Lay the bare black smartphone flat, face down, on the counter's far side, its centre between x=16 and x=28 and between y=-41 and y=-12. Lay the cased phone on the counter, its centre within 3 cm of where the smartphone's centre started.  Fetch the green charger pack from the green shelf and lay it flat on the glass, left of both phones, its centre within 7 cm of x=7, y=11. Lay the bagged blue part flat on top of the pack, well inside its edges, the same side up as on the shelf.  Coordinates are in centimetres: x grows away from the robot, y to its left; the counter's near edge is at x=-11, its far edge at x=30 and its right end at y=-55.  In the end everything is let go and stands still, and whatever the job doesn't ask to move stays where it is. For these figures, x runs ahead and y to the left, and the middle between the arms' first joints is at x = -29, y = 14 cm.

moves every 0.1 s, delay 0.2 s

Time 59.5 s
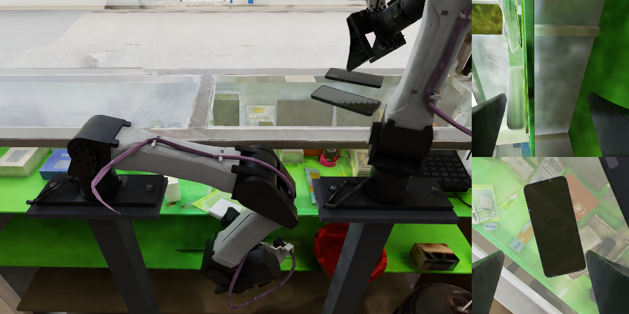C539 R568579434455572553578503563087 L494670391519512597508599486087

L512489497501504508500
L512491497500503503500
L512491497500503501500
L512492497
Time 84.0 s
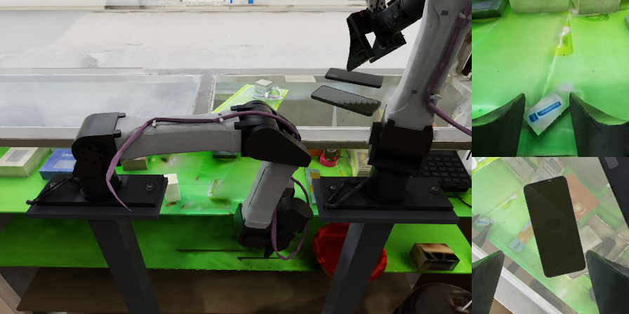C539 R568579434455572553578502563087 L518664406501509600600509498047

L511489501501500495500
L504495500
L501498500
L501498500
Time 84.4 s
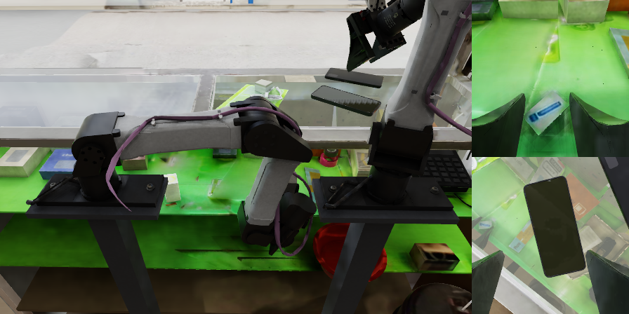C539 R568579434455572553578502563087 L522661407502509600600503497047

L501498500
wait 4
L493498493
L485497486500501499500
L472496480499503499500
L464496474498505499500
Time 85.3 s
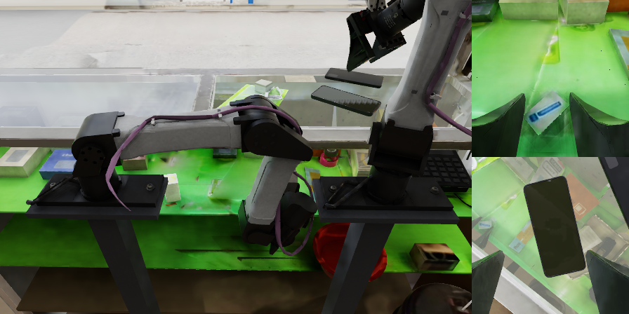C539 R568579434455572553578502563087 L520660407502509600600503498047

L473498480498504498500
L471488479498505496500
L466478476497507496500
L476462472497509498500
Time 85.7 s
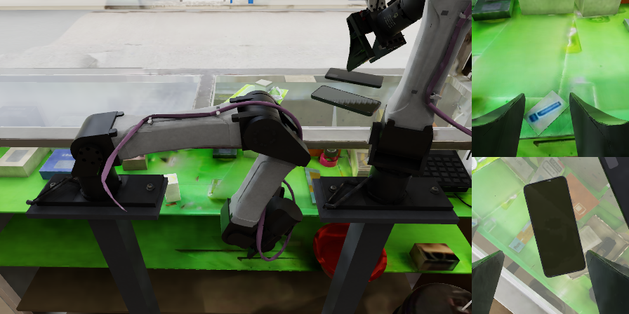C539 R568579434455572553578502563087 L510657400506511599600504493047

L493452474497510498500
L513445477498509496500
L521444478499508496500
L516445477500509498500
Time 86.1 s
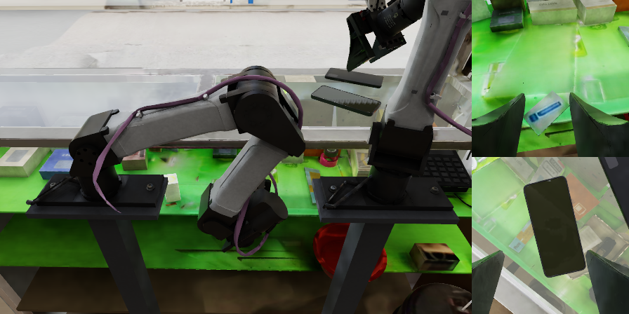C539 R568579434455572553578502563087 L506640393515512598599503485047

L510444476500509498500
L503444480500509501500
L503442484501508501500
L501443497500507502500
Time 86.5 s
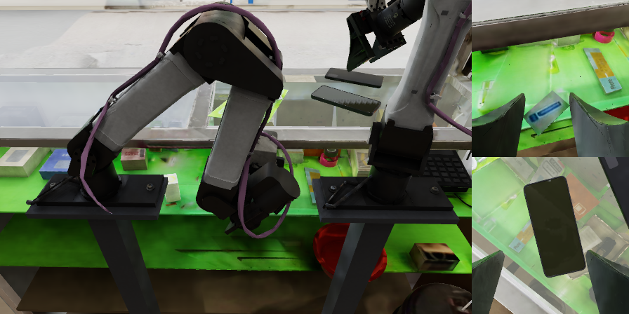C539 R568579434455572553578502563087 L512619386524512596597499476047

L499446507499506505500
L496458526498505508500
L495469543497504508500
L493489547497505511500
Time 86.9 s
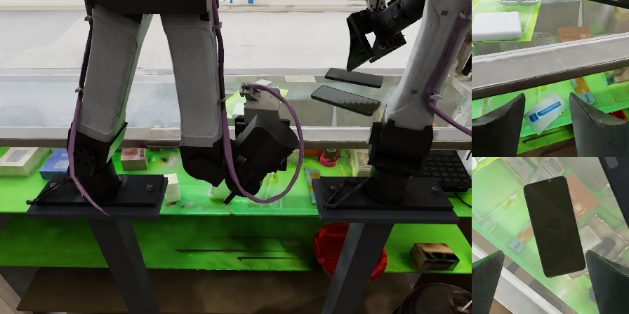C539 R568579434455572553578502563087 L514596388528511595596492473047

L495501541496508512500
L498507536496509511500
L501509522497509508500
L501511522497509507500
